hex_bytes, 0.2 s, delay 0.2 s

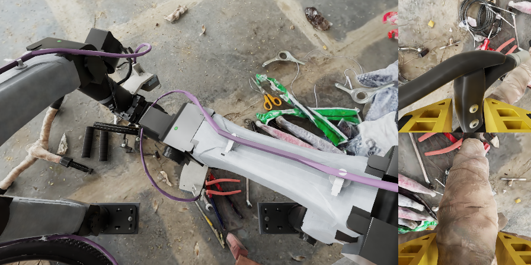R 17 525 81, 16 99 4, -96 14 23, 44. L -141 512 180, 43 90 -12, 78 -43 -46, 23. Camera 799, 0 97 26, 100 0 0

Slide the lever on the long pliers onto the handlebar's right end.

7FF8198007E97FB808FF880480F8047F07F58186A5
